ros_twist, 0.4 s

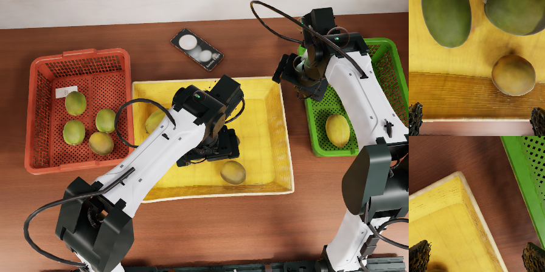R 443 -203 147, 25 10 -96, -41 -89 -20, 76. L 269 15 142, -5 -7 -100, 10 -99 6, 84. Camera 41 24 898, 35 0 -94, -4 -100 -1

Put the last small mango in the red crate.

right_twist: {linear: {x: -0.019, y: 0.072, z: -0.007}, angular: {x: 0.14, y: 0.02, z: -0.20}}
right_gripper: {position: 0.077}
left_twist: {linear: {x: -0.016, y: -0.066, z: -0.003}, angular: {x: 0.03, y: -0.03, z: 0.06}}
left_gripper: {position: 0.084}
